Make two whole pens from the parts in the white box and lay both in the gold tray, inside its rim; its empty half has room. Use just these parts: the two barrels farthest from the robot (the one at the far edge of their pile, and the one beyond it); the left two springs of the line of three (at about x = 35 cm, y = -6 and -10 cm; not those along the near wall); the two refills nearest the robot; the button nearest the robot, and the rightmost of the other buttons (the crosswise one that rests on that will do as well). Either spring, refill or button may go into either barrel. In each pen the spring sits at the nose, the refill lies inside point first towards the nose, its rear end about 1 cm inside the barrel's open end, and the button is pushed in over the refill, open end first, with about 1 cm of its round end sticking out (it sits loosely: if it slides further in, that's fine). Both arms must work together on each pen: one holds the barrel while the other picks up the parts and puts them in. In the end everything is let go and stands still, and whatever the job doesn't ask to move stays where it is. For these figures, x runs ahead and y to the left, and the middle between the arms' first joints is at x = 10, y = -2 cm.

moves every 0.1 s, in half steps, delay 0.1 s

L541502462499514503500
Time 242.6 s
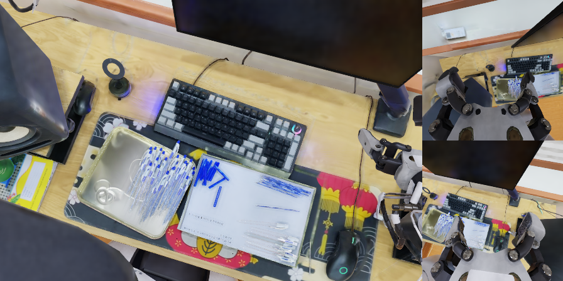C575 R573641294503559581600500496121e582643177 L442637363524582551589502455120e364604289

L581504424497528503500
L603504403498536505500
L599502404499534504500
L599502404499534504500e539472507
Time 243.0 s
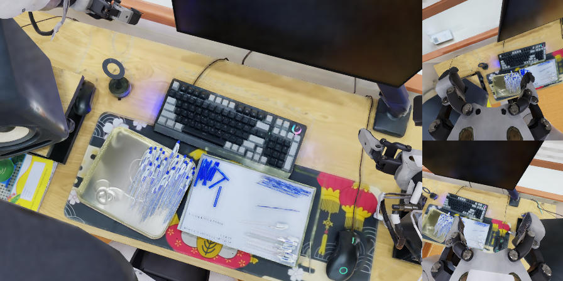C575 R573641294503559581600500496120e582643177 L457638349531584545580503440120e368602290

L598504407498534505500e545468507
L593510411499534504500
L591516411499534504500
L589526412498536505500
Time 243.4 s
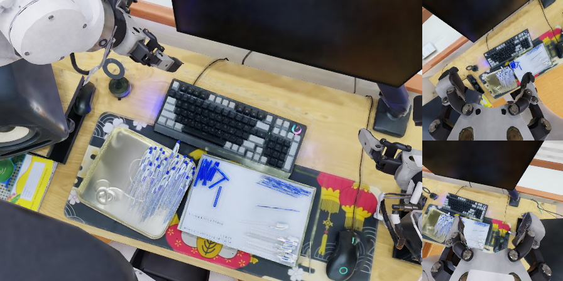C575 R573641294503559581600500496120e582643177 L477639331539585535563504422120e377598293

L589534412498536505500
L586546413497534503500
L586552413497534503500e567502510
L582564415496534506500e574506509
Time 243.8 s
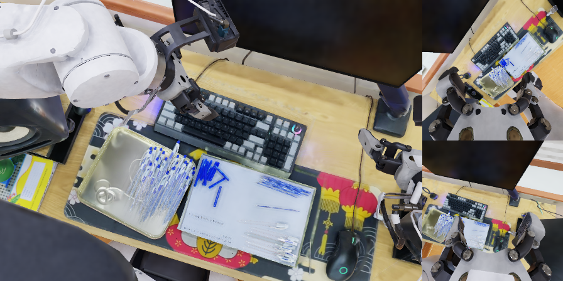C575 R573641294503559581600500496120e582643177 L495646313544587524541504409120e389599296

L579570420498532507500
L576578423498532505500
L574586422496534506500
L572590423496532506500
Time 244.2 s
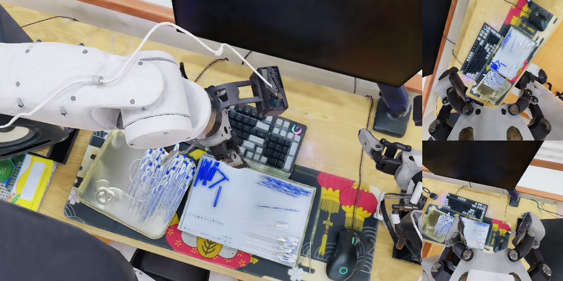C575 R573641294503559581600500496120e582643177 L512660297545588512518504402120e405602297

L573590425496532506500
L572600423496534506500
L572610423498532505500
L554610431498528507460
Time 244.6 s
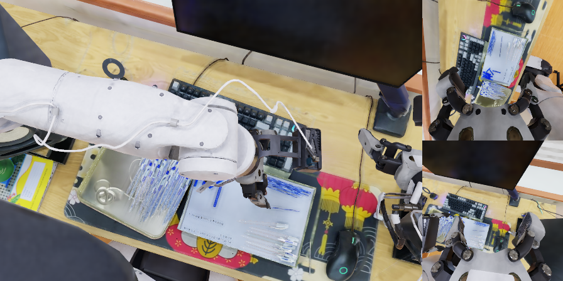C575 R573641294503559581600500496120e582643177 L527679281543590499493502400120e422611295

L538604446498524507460
L517612464499518509460
L502622471500512511460
L496576484500506506460
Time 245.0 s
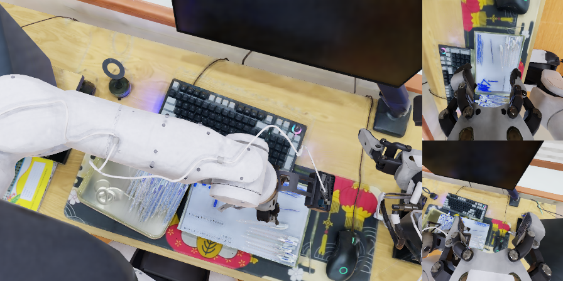C575 R573641294503559581600500496120e582643177 L534701271538592492477501403070e434620290

L497526492499502503460
L503500501500500500470
L503500501500500500484
L501500497500500500494
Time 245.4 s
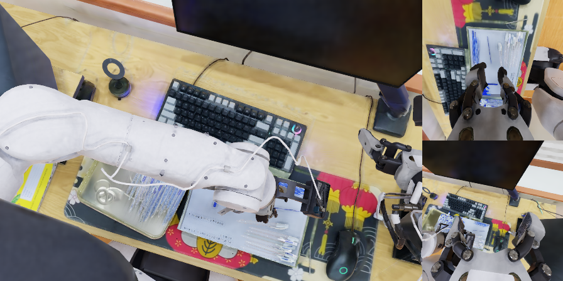C575 R573641294503559581600500496120e582643177 L534708270536593491475501403021e437624289

L500502500
hold
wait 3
L501502496e500506500
L504508488500504500500e501520497
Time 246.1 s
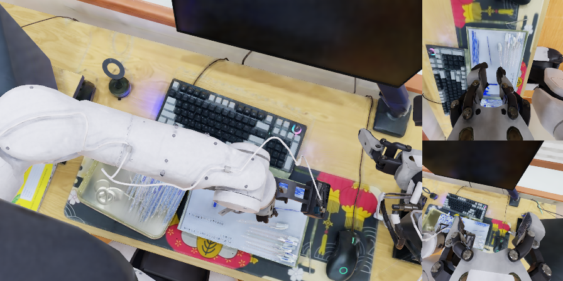C575 R573641294503559581600500496120e582643177 L534708270536593491475501403018e437625289

L507514474497506499500e501542496
L512520464497508497500e500562494
L517526458496508495500e500580487
L517528458496504495500e499592479
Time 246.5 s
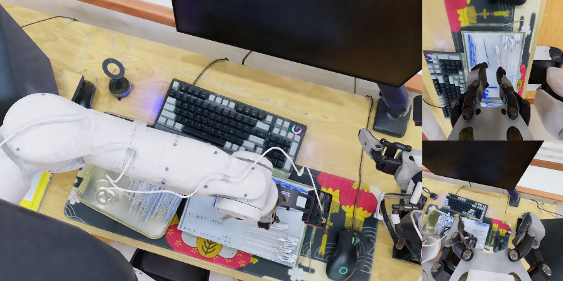C575 R573641294503559581600500496120e582643177 L536711265537592490470502405018e437634288

L514532463494500496500e495600470
L512536470494496496500e492602460
L506540481495490498500e489602453
L498544488494486500500e486596445
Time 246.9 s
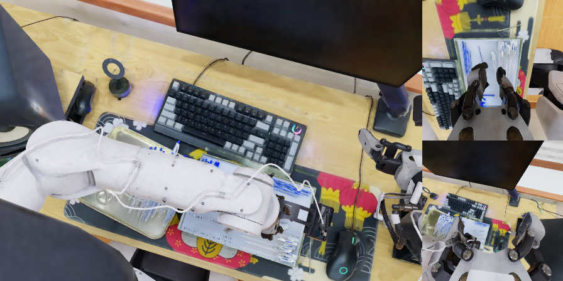C575 R573641294503559581600500496120e582643177 L539718261540591491470504405018e436653281

L488550496495484504500e486588439
L479554501496482508500e486576439
L473554501495482508500e485564442
L471550502495484508500e486550450
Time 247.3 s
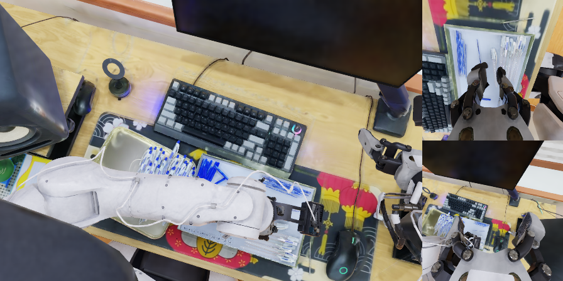C575 R573641294503559581600500496120e582643177 L536728262538592496481503402018e433670270

L475540501495488508500e489536459
L484524497498492505500e495520474
L492510496e498508490
hold
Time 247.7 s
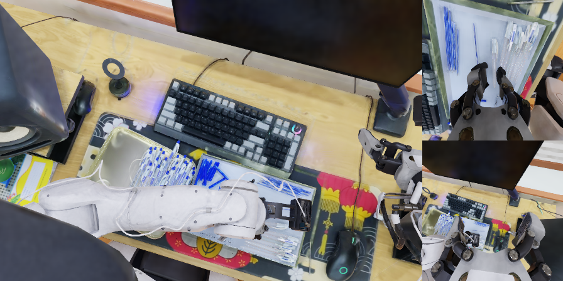C575 R573641294503559581600500496120e582643177 L532734262534594497488501401018e431677263

hold
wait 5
L501514502
L501528502
L500528500
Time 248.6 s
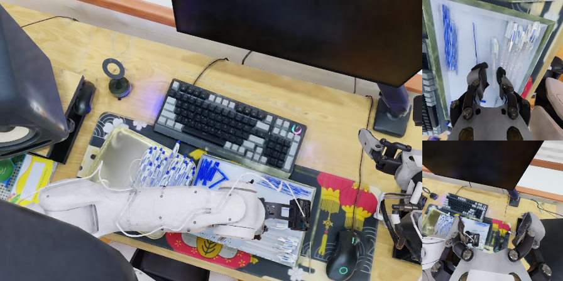C575 R573641294503559581600500496120e582643177 L531736263534594497489501401018e431677263

L501522497e502490512
L503514497e504486518
L499510509
L500506511
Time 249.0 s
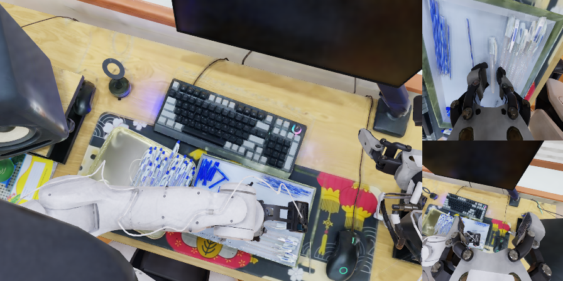C575 R573641294503559581600500496120e582643177 L531740262534594496489500401018e431676264

L502506510
L502506512
L502506512e505486515
L503502508500500500482e505488513
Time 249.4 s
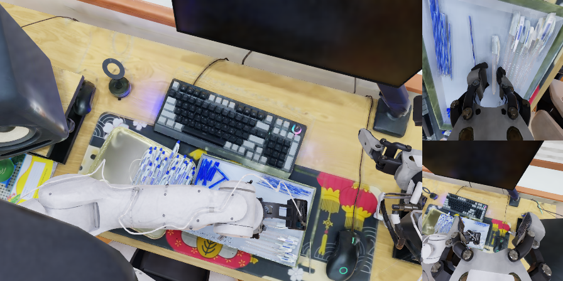C575 R573641294503559581600500496120e582643177 L531742263534594496489500401018e431675265

L499502509503500501482
L499502504501500502492
L499500504501500502492
L499500504500500500492
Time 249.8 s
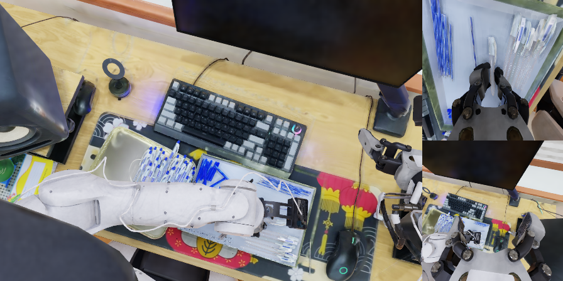C575 R573641294503559581600500496120e582643177 L532742264534594496489500401008e432674266

L499500504
hold
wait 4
R500500500500500500460 L500462500489506483492
R500500500500500500460 L499424498479512467492
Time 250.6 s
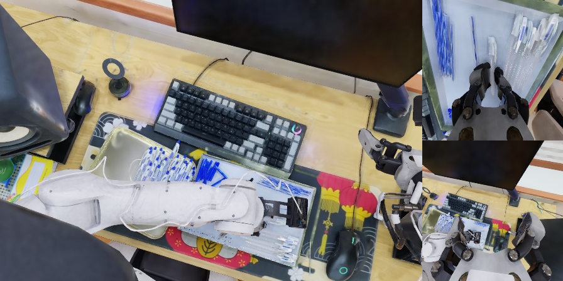C575 R573641294503559581600500496114e582643177 L532741264536593494487499401008e430674267

R500500500500500500460 L487400500475514460492
R500500500500500500460 L477392496474514458492
R500500500500500500460e501486491 L471410502474514458492
R500500500500500500460e501484491 L471432502475514460492
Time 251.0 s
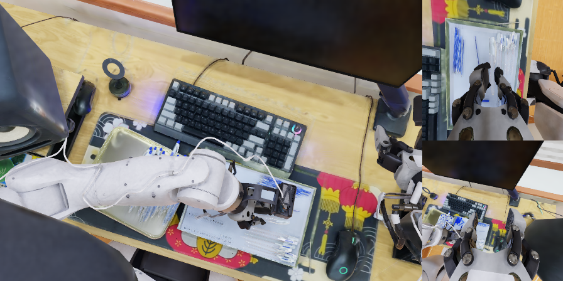C575 R573641294503559581600500496055e582643177 L529722264558577474475486404008e414677273

R502500499500500500463 L465454509496504465492
R500500500500500500476 L460464513516494467492
R465542485492484495490 L450472508526490467492
R430584470485468488500 L443480512531486468492
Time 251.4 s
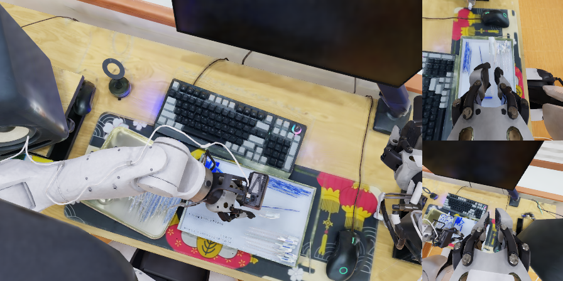C575 R572642294503560580600499498011e582643176 L522712267575561475471496404008e395680272

R410604465481462490500 L436490513531486469492
R410604465481462490500e490516478 L433498514531488469492
R412604464481462490500e496496476 L432504518531488469492
R412606462479462489500 L432508523532486471492
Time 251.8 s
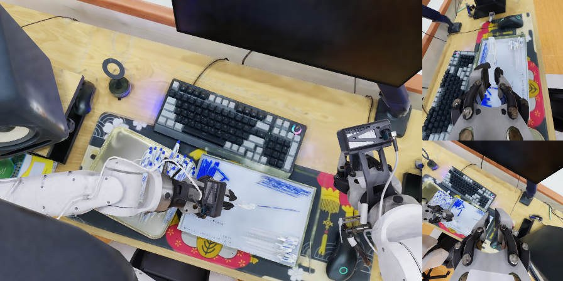C575 R555661287488569571597491525010e580650174 L509709274590544498485527405008e374680265

R412606462479462489500 L433510527532486471492
R412606462481462488500 L433512531530486470492
R411606460479462489500 L431518538533484490492
R412604458479460489500 L428522543535482509492
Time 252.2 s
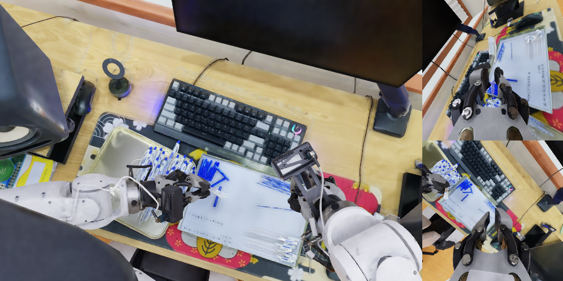C575 R538682280478580556586488550010e580648174 L496710282596523517503552415008e359676258

R412600462481460488500 L432506548539482513492
R404596465482460492500 L432508553538480518492
R402594465482460492500 L426508561538480518492
R408598463481462490500e472562557 L422510567538480518492
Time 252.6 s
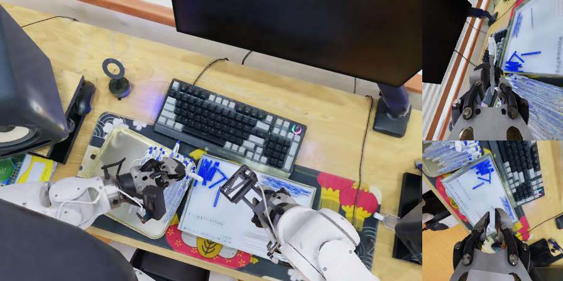C575 R521703272474589537566489574010e577660183 L481712294589525537507575435008e350670256

R407600466480462492500e471552562 L417512571538480518492
R412602468479462490500 L416512573538480518492
R410602475481462490500 L450510544521488511492
R406602477479462490500 L486506509503496503492
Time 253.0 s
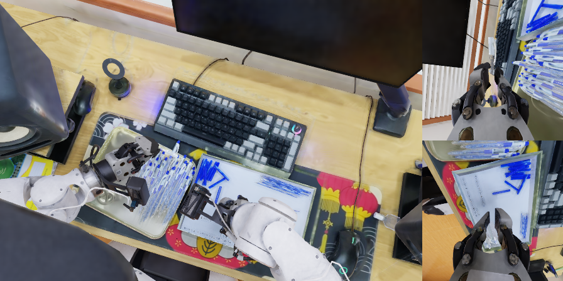C575 R504724267474595518543495590010e570672195 L465714308580522555503591458008e345664255

R441560485486478497500e472518553 L503498497
R478520493496494501500e503492525 L503498497
R504502501 L503498497
R502502495 L503498497
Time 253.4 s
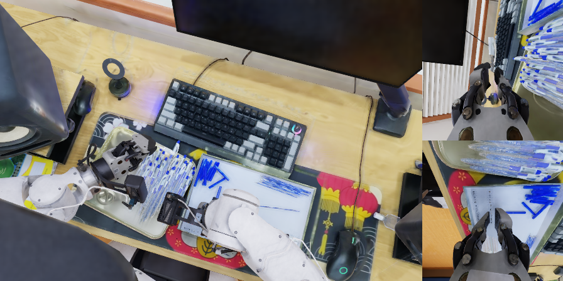C575 R494734265476597508530499595010e564678204 L464714309580523556503591459008e345664255

hold
R501502496
hold
hold
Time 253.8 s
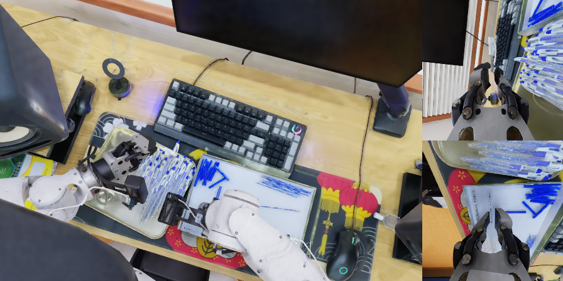C575 R494734264476597508530499595010e564677203 L464714309580523556503591459008e345664255

hold
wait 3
R500514500
R499530498500502500500
R501534497e508490510
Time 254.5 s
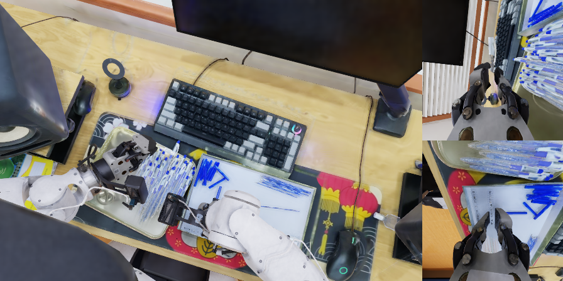C575 R494735264475596509531499595010e564677203 L464714309580523556503591459008e345664255

R499528496e512484515
R506516500
R504510501
R506506511
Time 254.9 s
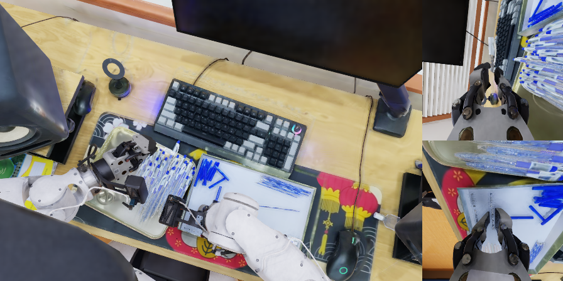C575 R494740264475596508531500595010e566676204 L464714309580523556503591459008e345664255

R509504520e507484525
R508500527e507480531
R514502527
R519500510
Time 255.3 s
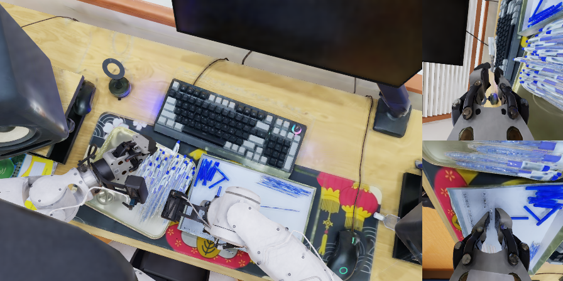C575 R495741267475596508532500595010e567673207 L464714309580523556503591459008e345664255

R526500495
R521502492
R508506497e509486507
R500504500499500498489e507488512
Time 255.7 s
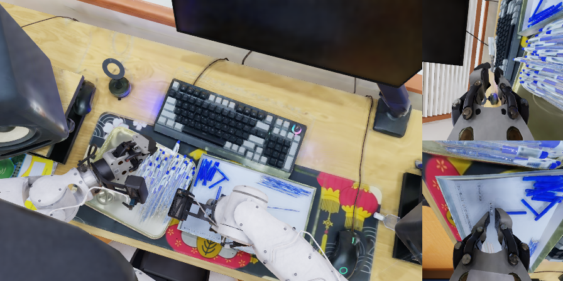C575 R498741267475596509532500595010e569672206 L464714309580523556503591459008e345664255

R504504499499500498489
R504504499
R504504499
R504504499
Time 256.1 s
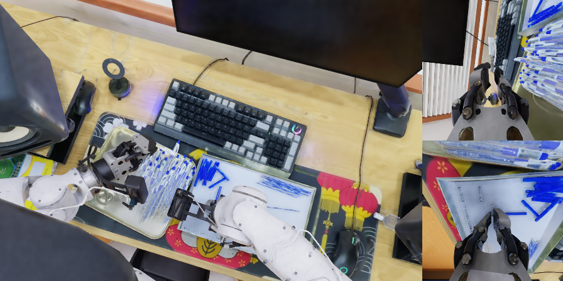C575 R498741267475596509532500595004e569670208 L464714309580523556503591459008e345664255

R504502499
R502502499
R502504499
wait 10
R501458504
R501416508
R489390546498508490497
R486390573494518479497e478446627
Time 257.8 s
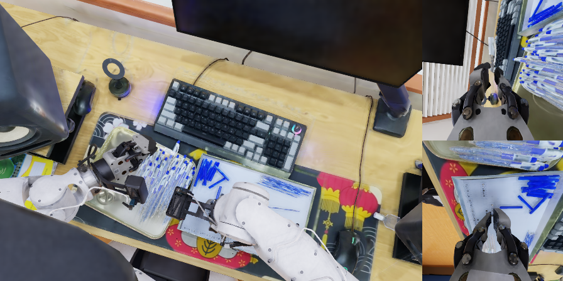C575 R499731268478597506534502594004e570666212 L464714309580523556503591459008e345664255

R474388592494520479497e476380666
R485392599494518472497
R480418592497514475497
R467442580499510481497e432396593
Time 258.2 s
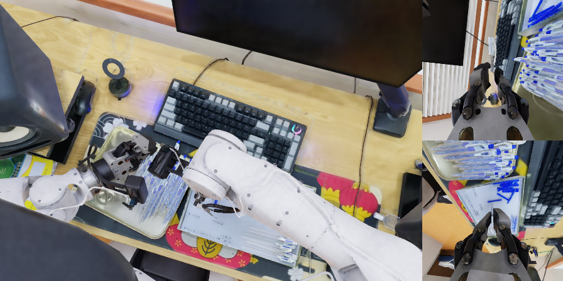C575 R494711283493600501548503588004e563648238 L464714309580523556503591459008e345664255

R452478556498504490497e433436567
R441500549
R456510527
R473506512
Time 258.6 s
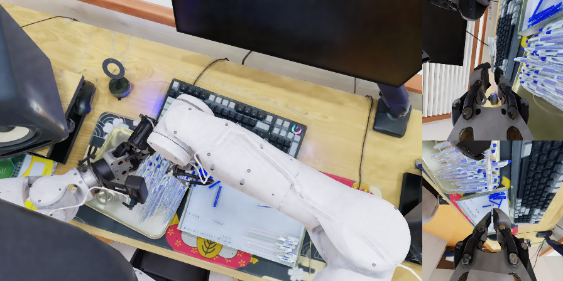C575 R485708295500600500551500586004e551636252 L464714309580523556503591459008e345664255

R489502504e490472508
R492500501e496472506
R501496504
R496498501
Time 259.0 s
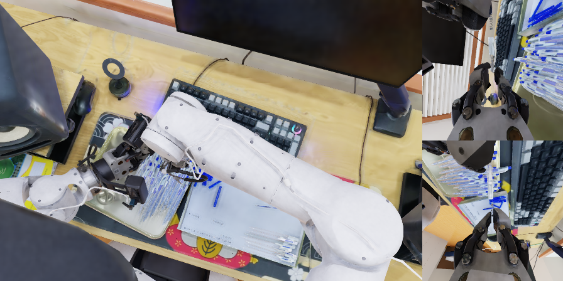C575 R484709296500600500551500586004e548634254 L464714309580523556503591459008e345664255

R496498499
R496498499
R496498499
R496498499
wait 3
R494500500
R488500502499498496497
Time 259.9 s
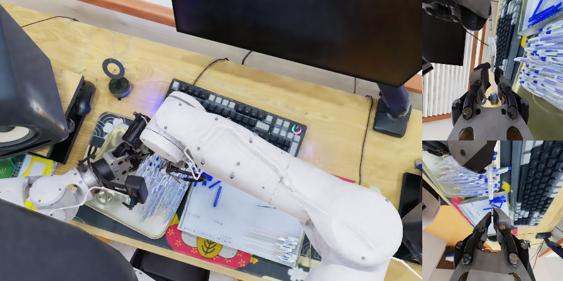C575 R483708296500600500550500586004e548633254 L464714309580523556503591459008e345664255

R491500503e479470512
R495502504e484460510
R505500509
R502502506
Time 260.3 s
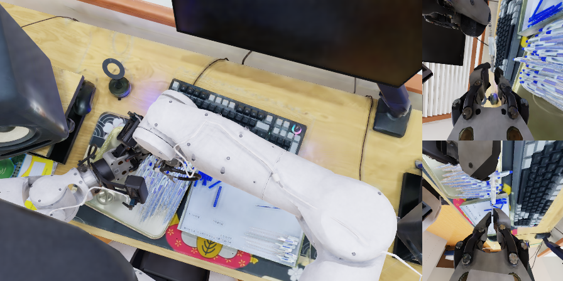C575 R481708296501600499550500587004e545629256 L464714309580523556503591459008e345664255

R499502503
R496502501e487462505
R498504501e485454505
R503500508
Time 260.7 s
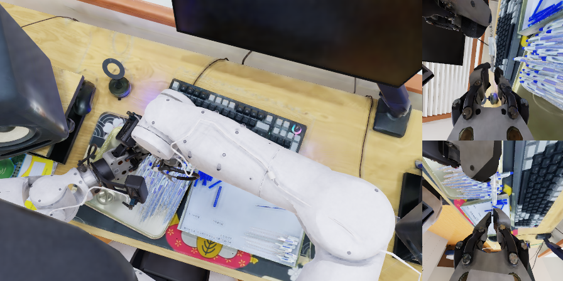C575 R480709296501600499550501587004e543626257 L464714309579523556503591459008e345664255

R500500506
R498502505
R498502505e490480502
R497500503e492480501
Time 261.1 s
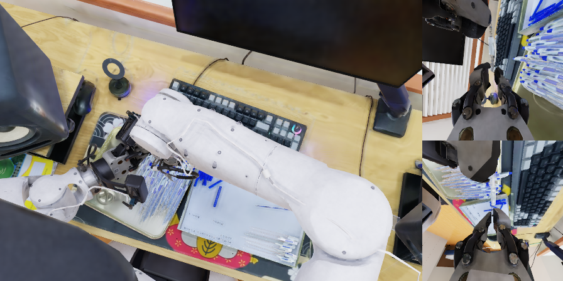C575 R480709296502600499550500587004e542622257 L464714309579523557503591459008e345664255

R499498504
R499500504
R499500503
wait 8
R501498502
R505498502
R510496498
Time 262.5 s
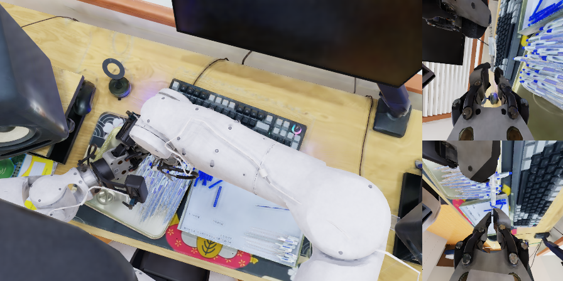C575 R480709297502600499549500587004e541620257 L464714309579523556503591459008e345664255

R515494495e508474493
R514496497e504476494
R511498500 L497504503
R506500500 L495506504
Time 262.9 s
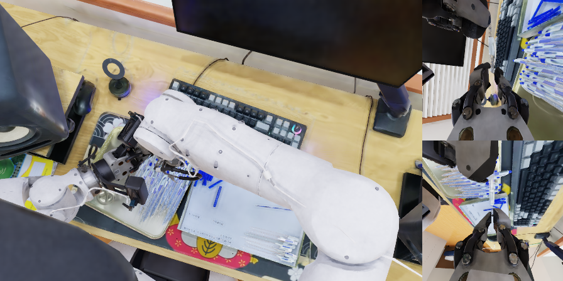C575 R481708296501600500549500587004e542617256 L465714308580522556504591459008e345664255

R506500498 L494504506
R506500498 L494504506
R506502498 L495504504
R506502498 L497502503
R504502499
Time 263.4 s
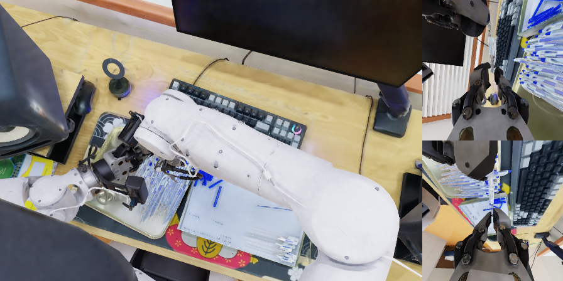C575 R481708296501600500549500587004e542617256 L464714308580522556504591459008e345664255

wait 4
R499500498
R499502498
R497502499
hold
R496502501e490484502
R494502502e488482502
R496500506
